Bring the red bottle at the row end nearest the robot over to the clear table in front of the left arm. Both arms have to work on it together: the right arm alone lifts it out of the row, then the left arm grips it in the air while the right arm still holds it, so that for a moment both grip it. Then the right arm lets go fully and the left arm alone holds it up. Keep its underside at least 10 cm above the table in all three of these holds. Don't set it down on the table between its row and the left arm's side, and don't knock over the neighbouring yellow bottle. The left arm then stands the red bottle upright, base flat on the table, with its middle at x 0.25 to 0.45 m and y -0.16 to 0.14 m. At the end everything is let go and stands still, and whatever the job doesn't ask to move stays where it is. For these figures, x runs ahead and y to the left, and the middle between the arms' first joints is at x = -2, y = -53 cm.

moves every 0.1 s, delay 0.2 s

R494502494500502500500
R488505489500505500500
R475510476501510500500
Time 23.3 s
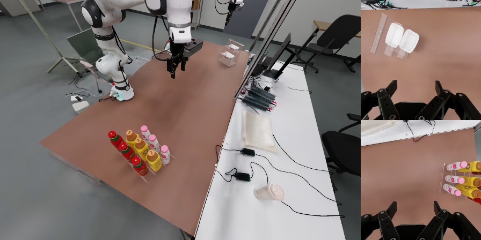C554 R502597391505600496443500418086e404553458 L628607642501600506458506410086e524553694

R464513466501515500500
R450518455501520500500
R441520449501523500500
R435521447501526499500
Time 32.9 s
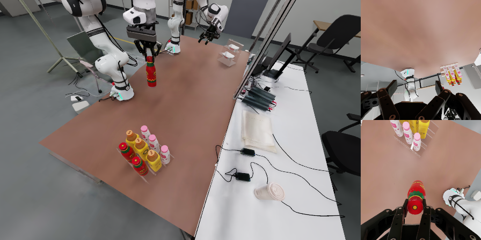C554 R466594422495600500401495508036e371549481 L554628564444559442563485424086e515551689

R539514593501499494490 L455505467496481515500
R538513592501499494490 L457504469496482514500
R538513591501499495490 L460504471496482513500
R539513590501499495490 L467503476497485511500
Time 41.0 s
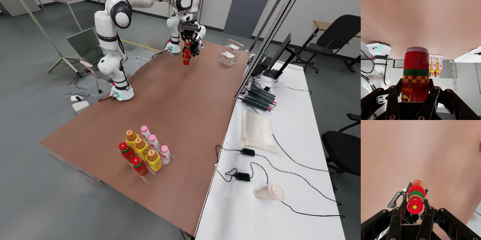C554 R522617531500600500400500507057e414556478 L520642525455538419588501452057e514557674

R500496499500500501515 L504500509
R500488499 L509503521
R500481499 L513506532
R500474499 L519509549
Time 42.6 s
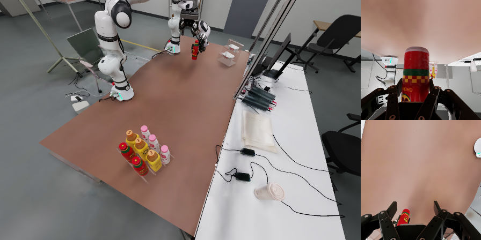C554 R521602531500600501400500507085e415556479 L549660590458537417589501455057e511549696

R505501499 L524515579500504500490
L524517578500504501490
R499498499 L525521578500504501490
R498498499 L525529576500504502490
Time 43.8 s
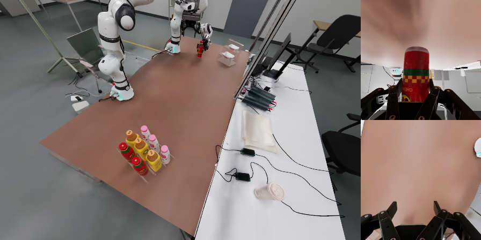C554 R523603531499600501400499507085e418558479 L572685648461538416590498457057e535557705

R498500498 L498532508501506503490
R498500498 L498525507501505503490
R498501498 L498522506501505502490
R499501498 L497519506501505502490
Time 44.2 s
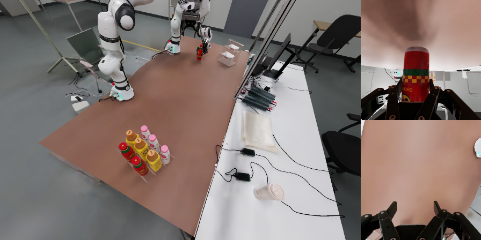C554 R523602531499600501400499507085e418558479 L573694649459538417590499455057e543563703

L497518505501504502490
L497516505501504502490
L497514505501504502490
L497512505501504502490
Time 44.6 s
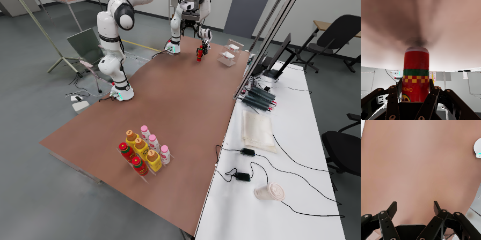C554 R522603530499600500400499507085e417557479 L573696649458537417589499455057e546565703

L497511505501504502490
R501500502 L497510505501504502490
R501500502 L497510505501504502490
R501500502 L496509504501504502490
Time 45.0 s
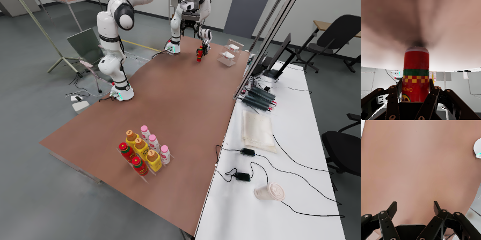C554 R522603530499600500400499508085e417557479 L573697649458537417589499455057e547565703

L496507504501504501490
L496504503
L497500502
L497501501
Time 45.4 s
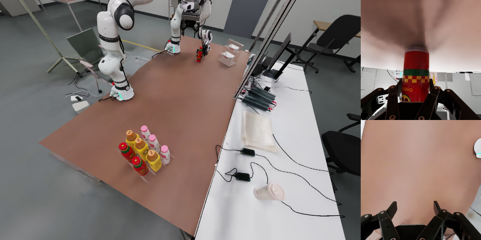C554 R523603530500600500400500508085e417557479 L573699650456537419588501452057e549567702

L498501501
L498500501
L498500501
L498500501
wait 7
L499500501500499500529
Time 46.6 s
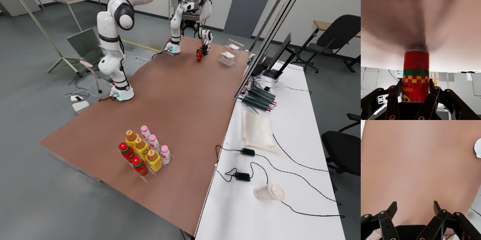C554 R523603530500600500400500507085e417557479 L572699650455537419587501451057e549567702

L499500501500499500529
L499500501500499500529
L500499500500499500520
L503496502500499500508
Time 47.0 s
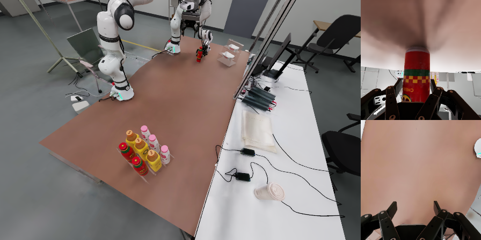C554 R522603530500600500400500507085e417557479 L572700651454537419587501451077e549567702

L506494504
L513486516
L519478527
L527469537
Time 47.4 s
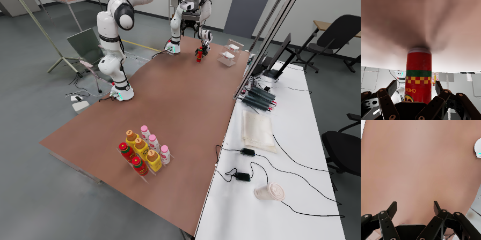C554 R522603530500600500400500507085e417557479 L571700652454538419587502451086e548567703

L532464543
L529468537
L524475528
L516484514
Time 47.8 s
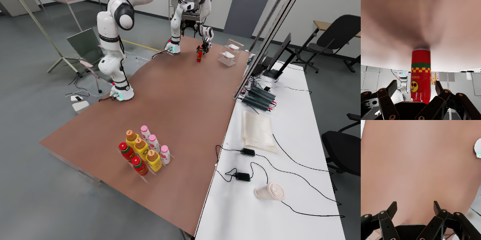C554 R522603530500600500400500507085e417557479 L578692664455538419587500451086e547565706

L510491504
L507495499
L506496498
L506496498
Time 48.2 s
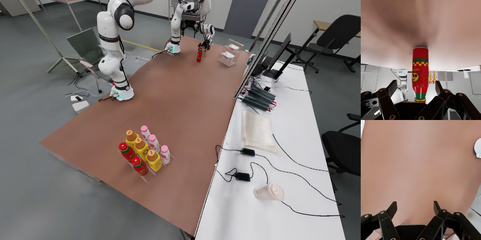C554 R522603530500600500400500507085e417557479 L580689668456538419588499452086e546564709

L505497498
L504498499
L502500500
hold
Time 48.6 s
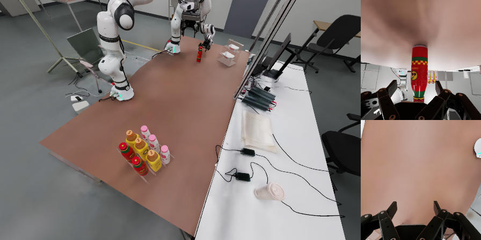C554 R522603530500600500400500507085e417557479 L581688667455538419588501452086e546564709

L500502501
L500502501
L500502500
L500502500
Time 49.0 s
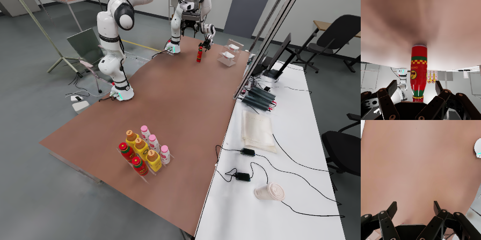C554 R522603530500600500400500507085e417557479 L582688668455538419588501452086e546564709

L500502499
hold
hold
hold
hold
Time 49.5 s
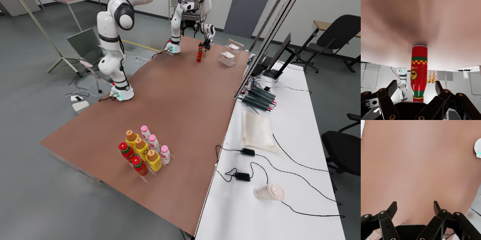C554 R522603530500600500400500507085e417557479 L581688668455537419588502452086e546564709

hold
hold
hold
hold
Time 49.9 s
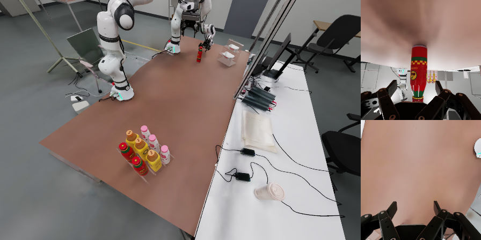C554 R522603530500600500400500507085e417557479 L582688668455537419588502452086e546564709

hold
hold
hold
hold
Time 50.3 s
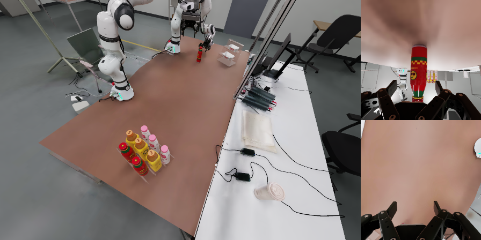C554 R522603530500600500400500507085e417557479 L582688668455537419588502452086e546564709

hold
hold
hold
hold
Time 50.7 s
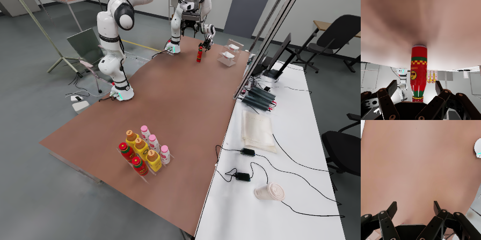C554 R522603530500600500400500507085e417557479 L582688668455537419588502452086e546564709

done
